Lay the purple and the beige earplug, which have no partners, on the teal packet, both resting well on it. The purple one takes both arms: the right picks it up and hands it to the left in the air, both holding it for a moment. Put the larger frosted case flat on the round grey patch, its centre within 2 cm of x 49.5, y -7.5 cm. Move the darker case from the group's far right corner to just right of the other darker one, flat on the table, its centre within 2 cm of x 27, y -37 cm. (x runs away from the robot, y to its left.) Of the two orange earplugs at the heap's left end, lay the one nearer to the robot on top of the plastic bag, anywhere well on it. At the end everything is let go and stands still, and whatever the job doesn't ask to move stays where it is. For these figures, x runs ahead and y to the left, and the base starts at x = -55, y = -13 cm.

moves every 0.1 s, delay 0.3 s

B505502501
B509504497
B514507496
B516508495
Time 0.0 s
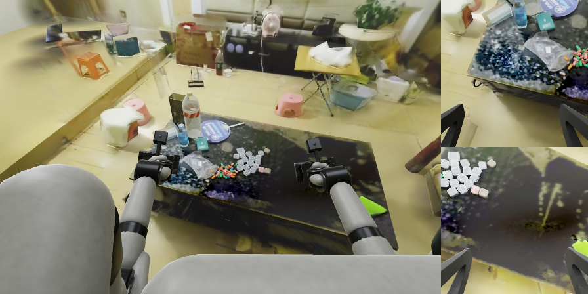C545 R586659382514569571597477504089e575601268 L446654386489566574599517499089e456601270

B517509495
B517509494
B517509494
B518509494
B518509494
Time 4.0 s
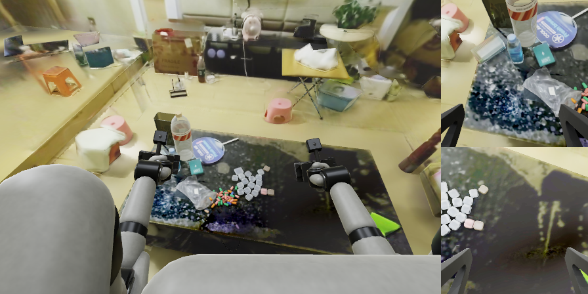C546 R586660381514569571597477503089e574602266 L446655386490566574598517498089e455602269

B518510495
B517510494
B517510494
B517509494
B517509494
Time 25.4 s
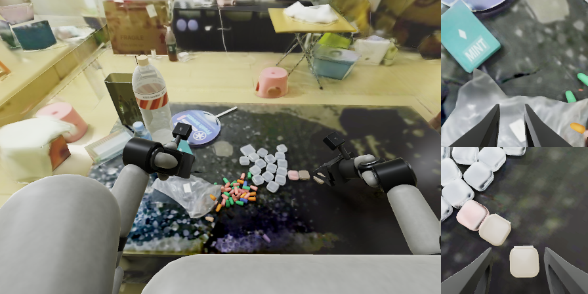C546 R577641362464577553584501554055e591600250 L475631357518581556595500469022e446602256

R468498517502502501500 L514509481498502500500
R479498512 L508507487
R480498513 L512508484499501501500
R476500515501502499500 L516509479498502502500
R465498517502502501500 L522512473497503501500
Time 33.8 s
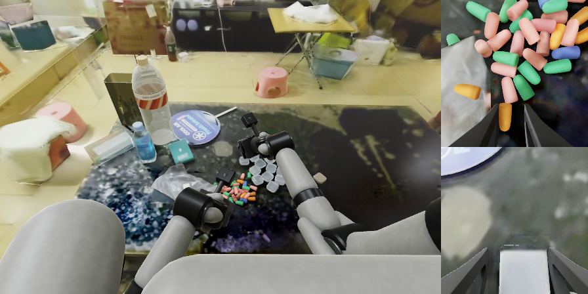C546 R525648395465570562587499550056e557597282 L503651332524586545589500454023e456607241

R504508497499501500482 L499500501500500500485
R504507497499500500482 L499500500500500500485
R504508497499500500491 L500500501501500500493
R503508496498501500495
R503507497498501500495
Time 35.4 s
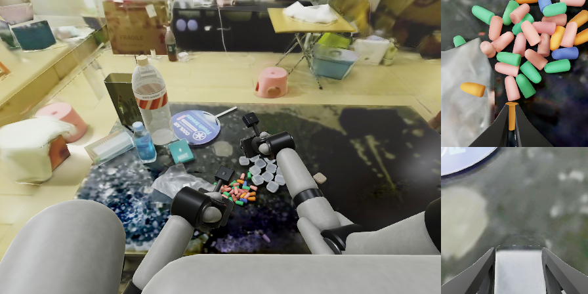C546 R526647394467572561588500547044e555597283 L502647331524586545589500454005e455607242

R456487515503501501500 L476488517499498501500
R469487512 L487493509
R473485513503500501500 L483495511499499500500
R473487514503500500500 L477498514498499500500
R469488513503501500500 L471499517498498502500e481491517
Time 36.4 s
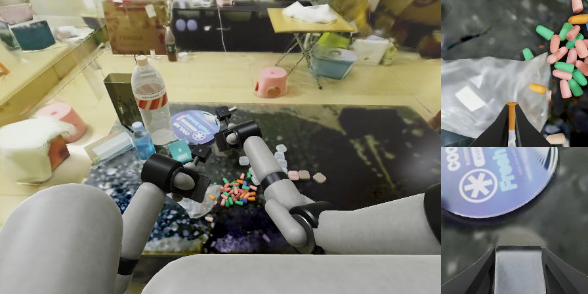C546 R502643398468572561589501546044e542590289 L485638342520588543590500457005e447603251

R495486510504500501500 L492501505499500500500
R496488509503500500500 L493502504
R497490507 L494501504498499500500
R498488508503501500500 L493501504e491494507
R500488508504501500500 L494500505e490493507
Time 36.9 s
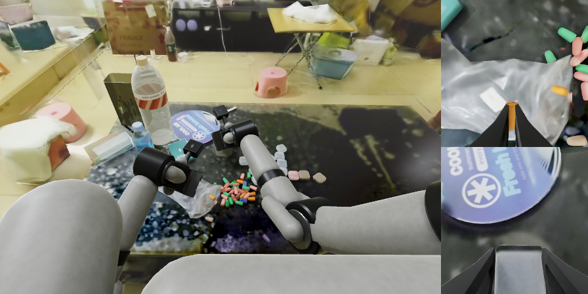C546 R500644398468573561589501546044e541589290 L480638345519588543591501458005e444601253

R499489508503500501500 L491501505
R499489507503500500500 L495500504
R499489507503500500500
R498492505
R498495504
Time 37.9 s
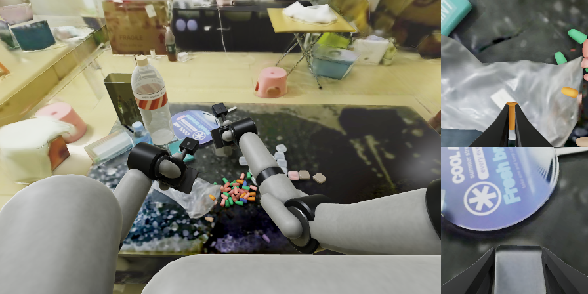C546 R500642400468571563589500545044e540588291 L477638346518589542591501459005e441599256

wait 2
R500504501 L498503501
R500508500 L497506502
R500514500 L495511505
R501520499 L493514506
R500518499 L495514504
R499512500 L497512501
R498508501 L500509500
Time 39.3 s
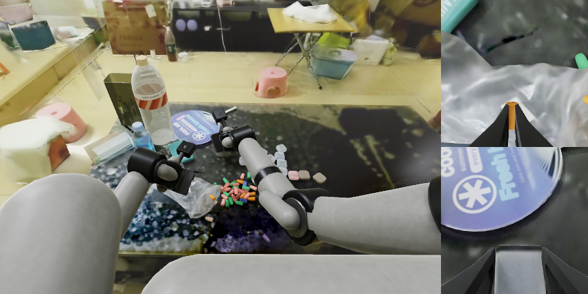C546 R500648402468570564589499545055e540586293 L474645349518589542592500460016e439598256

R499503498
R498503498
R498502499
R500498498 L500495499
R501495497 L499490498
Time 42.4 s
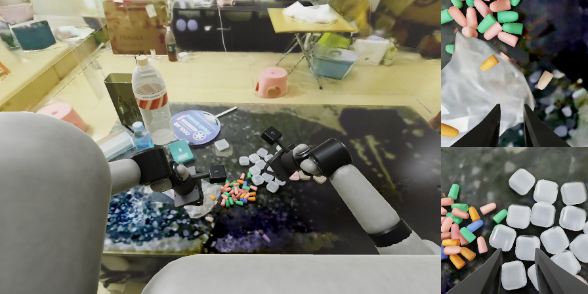C546 R543634356462582542572497570031e592596261 L488641330531595508515504401021e418557271

R516499484498496498500 L503503495499510502500
R513501487499498498500 L504501498500508501500
R509500490499498499500 L506502496500511502500
R505501490 L506502494499513502500
R505501492 L506502495499512502500
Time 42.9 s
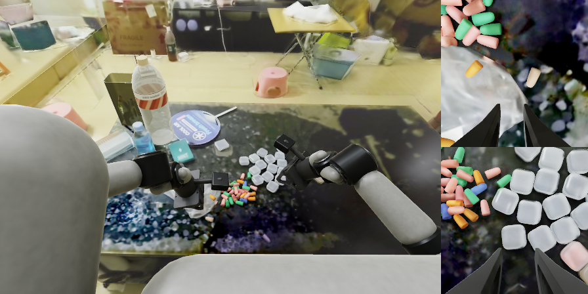C546 R550635348462585537568498573031e601592255 L489641328529596503501503400021e419555273

R502500495 L503501499500507501500
R499501497e507494502 L503501498500506501500
R498500499e507493504 L503502496500509502500
R501499502 L504502496499509502500
L504501498499507501500
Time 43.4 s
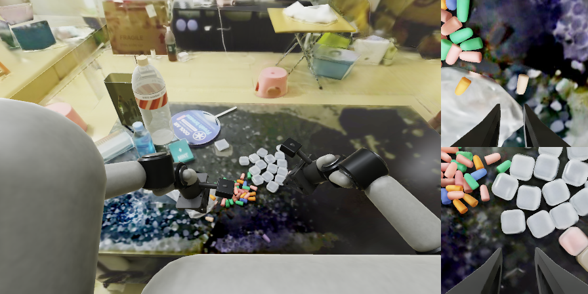C546 R551635345460585535567501574031e603590253 L491642326527596497484502401021e420554274

L503501499500506501500
L501502498500504501500
hold
hold
hold
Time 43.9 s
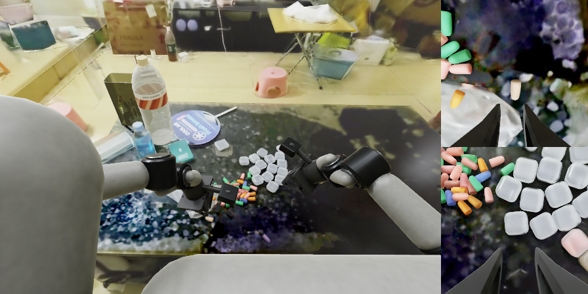C546 R551634345460585536567500575031e605589253 L493643324525597494473501404021e420553275

hold
hold
hold
L502503499
L503506499500501500500
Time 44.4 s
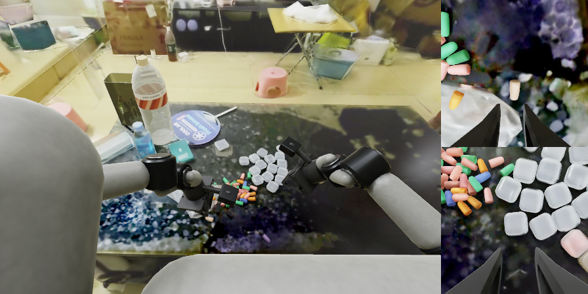C546 R551634345461585536567499575031e605589253 L493643324524597493472501404021e421554276

L503506498
L502506498500501500500
L503507498500502500500
L503507498
L503507497
L503508497500501500500
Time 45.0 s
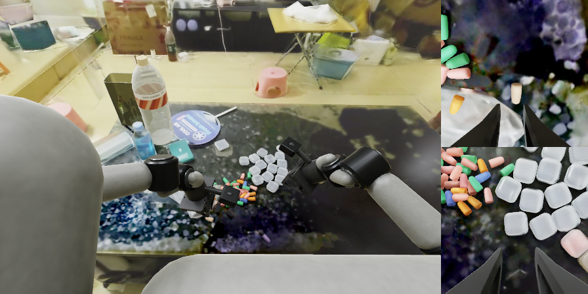C546 R551634345461585536567499575031e605589254 L494645324524597494470501405021e421555276

L503507498
L503507498
L502508499
L501508499
L501508499
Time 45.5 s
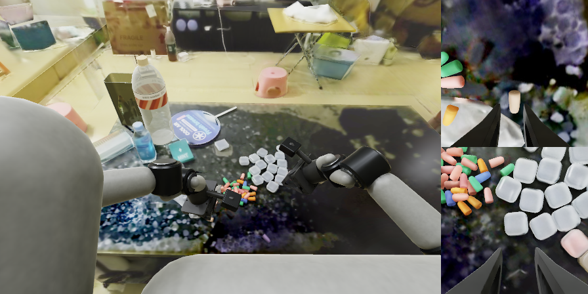C546 R551634345461585536567499575031e605589254 L495647323523597493469501405021e422557277

L501507500
L501506500
L501504500
L501503501
L501503501
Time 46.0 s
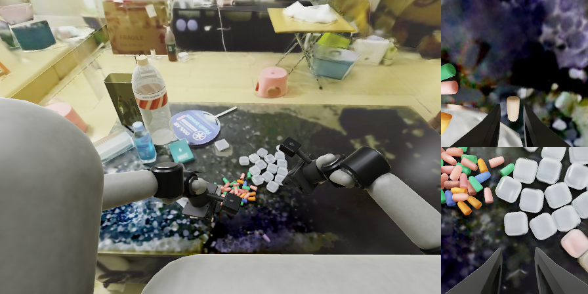C546 R551634345461585536567499575031e605589254 L494650323523597492468500405021e423558277

L500503501
L501503501
L501503501
L501503501
L501502501
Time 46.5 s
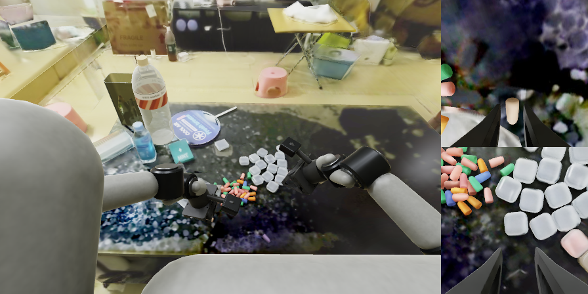C546 R551634345461585536567499575031e605589254 L495651323523597492468500405021e423559277

L501502501
L501503501
L501503501
L500503500
L500500500
hold
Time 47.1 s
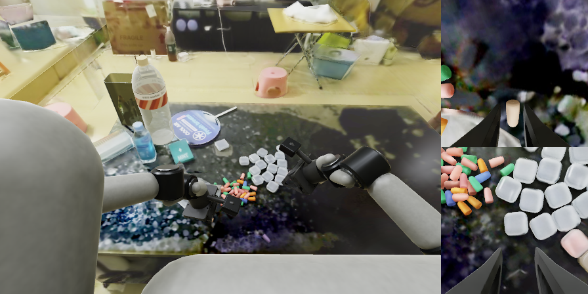C546 R551634345461585536567499575031e605589254 L495652323523597492468500405021e423559277

L500499500
L500498500
hold
L501499499500500500486
L502499499500500500486
L502500499500500499493
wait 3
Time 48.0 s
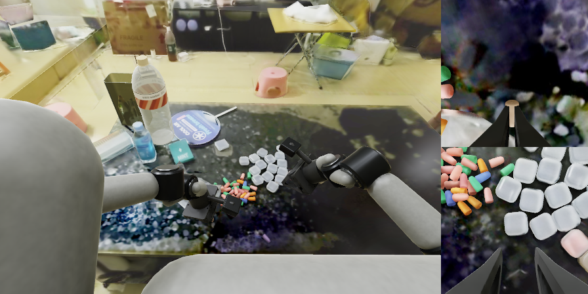C546 R551634345461585536567499575031e605589254 L495652323523597492468500405004e423559277

R498502496499499499500 L501494501
R496503491 L500489500
R492506481497499496500 L499478501499499500500
R489508472495500494500 L495470504500497501500
R484509467495500494500 L493476510500493502500
R487507471496500493500e500500500 L490487516500489502500
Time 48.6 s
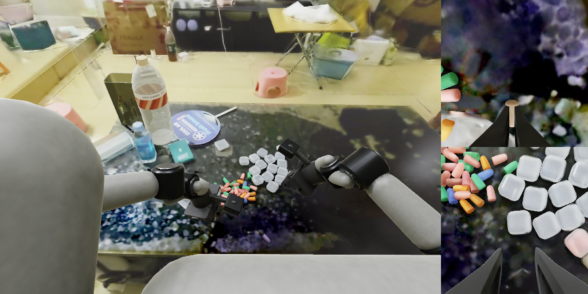C546 R550635342462586534566500575031e605588254 L496647322525597493468501405004e423557277

R486507471496500494500e501497503 L490493518500488501500
R487506471496500495500 L491496517500487501500
R488505472496500494500 L491498519501486501500
R486507470495499494500 L492500518501487501500
R485506473496499495500 L491501520500485501500
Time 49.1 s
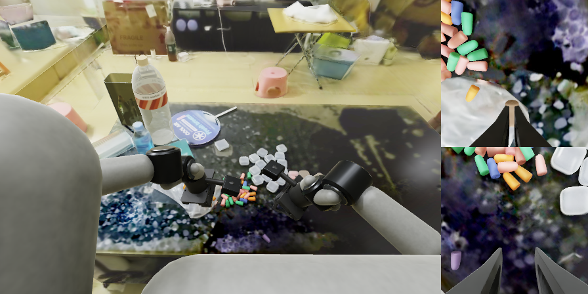C546 R542640326472592526566499575031e604589253 L492639329523597498484502401004e422554277

R483505473496500496500 L489501524500482501500
R487503479496500497500 L488500528501480501500
R490503485497500499500 L489501526501480501500
R497502495 L490502526501481501500
L490502526501481501500
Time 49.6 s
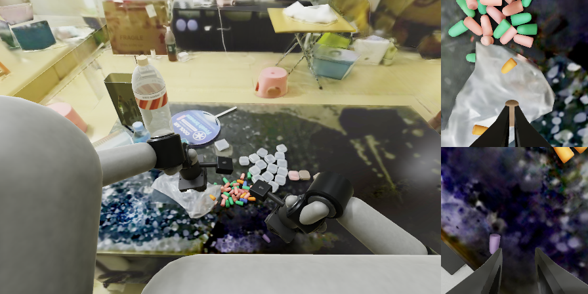C546 R535643311480596518565499576031e601591253 L487637342520598507512505401004e424557279

R498501499 L490502526500481501500
L490502525500481501500
R498501499 L490503526501481501500
L491503526501481501500
L491504525500481500500
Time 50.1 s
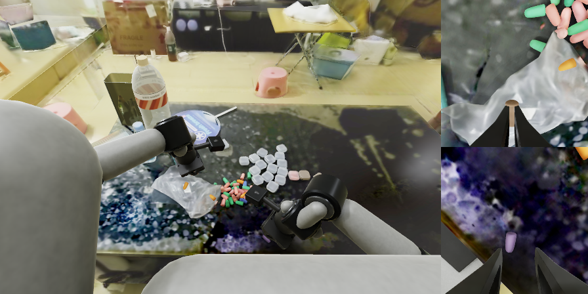C546 R535643311481597518565499576031e599592253 L481636356513598516544509411004e430565284

L492504525500481500500
L491504526501481501500
L492505525501481501500
L491505526501481501500
L490505526501481501500
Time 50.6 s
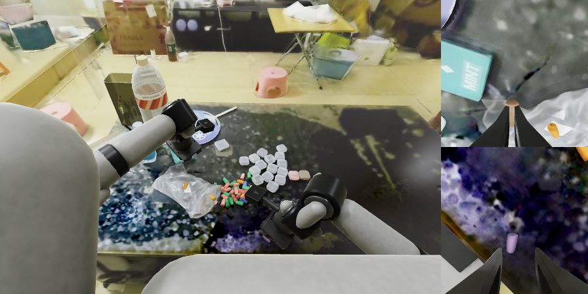C546 R534643311481597518565499576031e599593253 L475636370505597522571513431004e440572289

L496504515500489501500
L498503513500490500500
L495503515500489501500
L493503516501488501500
L499501510501493500500
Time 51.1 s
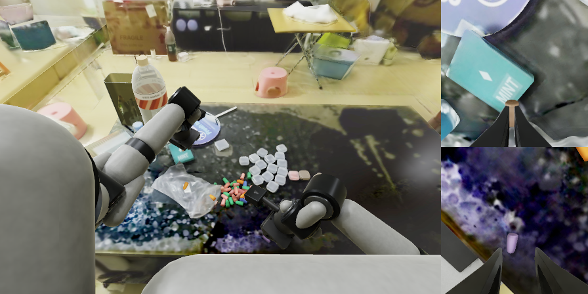C546 R534643310481597517565499576031e599593253 L471637381497597525586515452004e452576295

L500501508500495500500e509493508
L496503507500494501500e508491509
L495501509500494500500
L499500508500495499500
L500501507500495500500
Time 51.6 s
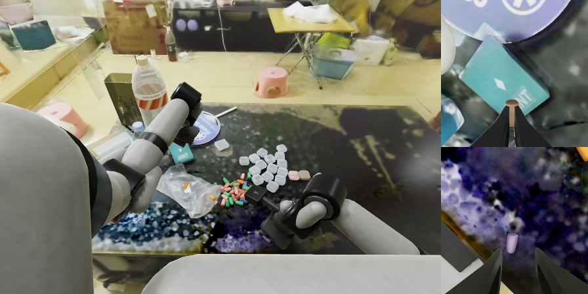C546 R534643310481597517565499576031e599593253 L467638386490596525593518466004e460575300

L498501507501495501500
L497501507501496500500
L499501504
L499501502
hold
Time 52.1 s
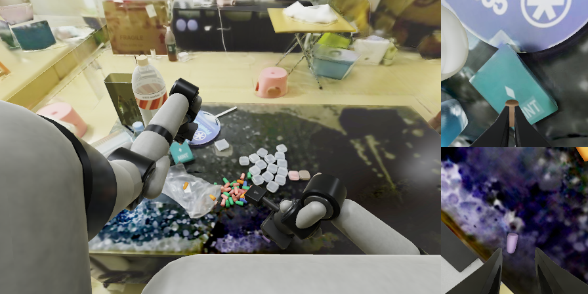C546 R534643310481597517565499576031e599593253 L467638390490596525595517473004e464572302

L498502500
L498501500
L497501500
L498502500
L498502500
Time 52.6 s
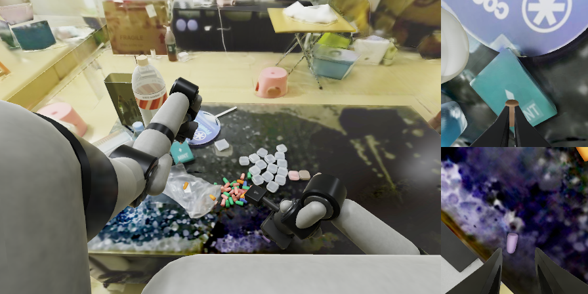C546 R534643310481597517565499576031e599593253 L467638390490596525595517474004e465571303

hold
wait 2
R500503499 L500502501
R499506497 L499503501
R499506498 L500504501
R499506498 L499505502
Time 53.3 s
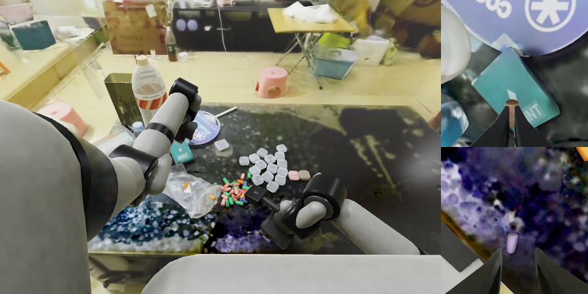C546 R534644310481597517565499576031e599593253 L466638390489596525595518474004e465571303

R500506499 L499506503
R500506499 L499506503500500501500
R501506499e497505494 L500506503
R501507499501501499500e497504494 L501507503e506489507
R499508496 L500507502e505488506
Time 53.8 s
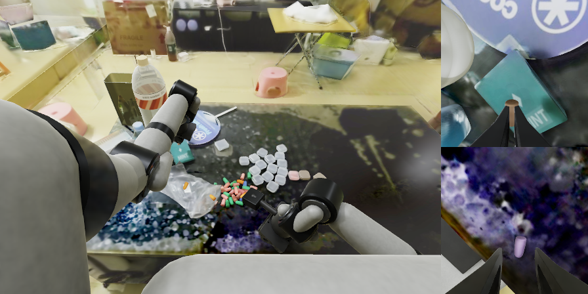C546 R533646309481597517565499576031e599593252 L464641391487596525595519475004e466569305

R497506498 L500506502
R499507500 L502506501
R500508500 L504507500
R501507501 L502506501
R501504501 L500506499
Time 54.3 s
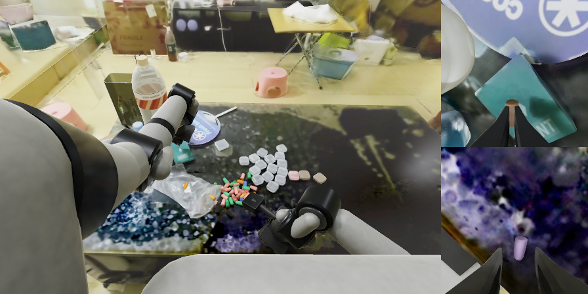C546 R533649308482597517565499576031e598593251 L464644392488596525595519475004e468565306

R501502502 L502503500
R501502502 L503502501
R501503501 L502502500
R501502501 L502501499
R501502501 L503501499
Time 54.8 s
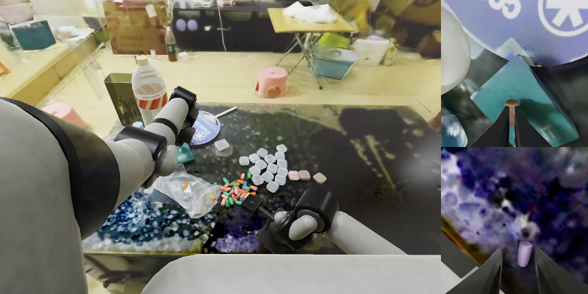C546 R533651308481597517566500575031e598593251 L464645393487596525595520475004e469564307

R502503501 L503501500e503500501
R502503501 L502501499e504499501
R502503501 L500503498
R501503501
R501503501
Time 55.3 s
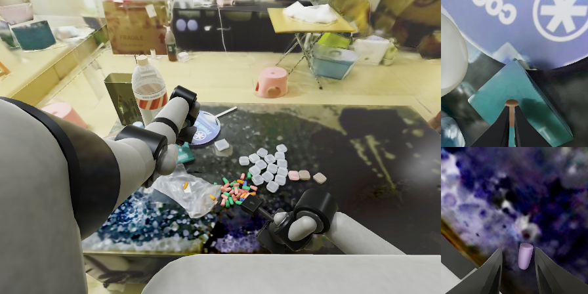C546 R533651308481597517566500575031e598593251 L465645393489596525595518475004e470564307

R500500500 L500500500
L500500500
hold
hold
hold
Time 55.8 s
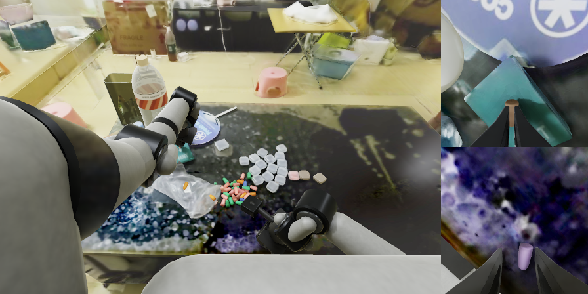C546 R533652308481597517566499576031e598593251 L466645393489596525595518474004e470564307

hold
hold
R501501501500500500477 L500501500500500500518
R500501501500500500477 L500501500500500500518
R499501500500500500488 L500501500500500500511
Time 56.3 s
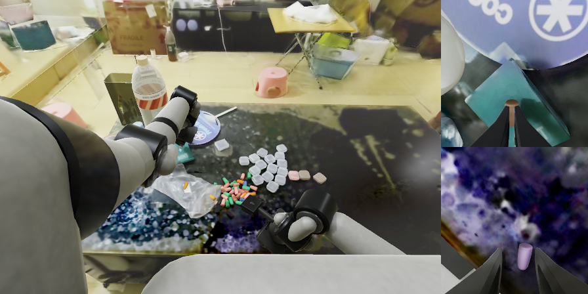C546 R533652308481597517566499576031e598593251 L466645393489596526595518474004e470564307

hold
hold
hold
hold
R500495499 L500495499
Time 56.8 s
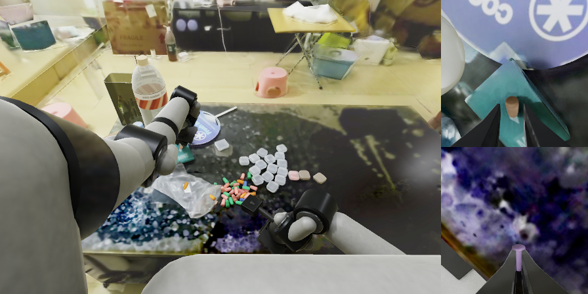C546 R533652308481597518566499576004e598593251 L466645393489596526595518474021e468565306

R500489499 L500489499
R499478499499500502500 L500478494502502499500
R498468503499501503500 L500471488503503497500
R492471505496502509500 L501482477506507494517
R491477508494503513500 L501496469509510493517
R490484510493504516500 L502506461509511492510
R485488505492503519500 L504507461509512491500
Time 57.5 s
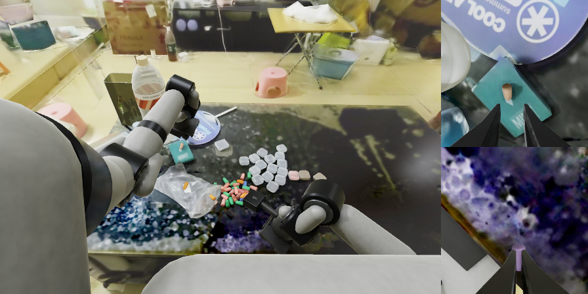C546 R532642307476596513566506575004e599593252 L469631391496594534594514470028e457573298

R487491506493504518500 L506503465511512491500e457513452
R490492505492503517500 L506500467511512490500e460505454
R490493506491503517500e514487507 L503500467511511492500
R491493506491503517500e515484508 L506499466510512491500
R493492508492504516500 L511502463509513490500
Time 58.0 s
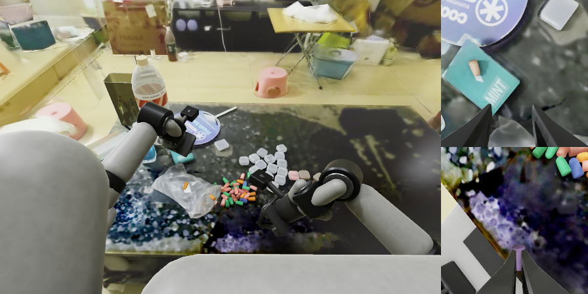C546 R525634312446584504564538567004e602591254 L474630373522583552587508450037e435585273

R492491507492504516500 L509502464510513490500
R490492507492504517500e507492504 L509501464510513491500
R489491507492504518500e507492504 L511503462510513491500
R492492507491503516500 L512502463510513490500
R490490506491503517500 L513502462509513490500e486485467
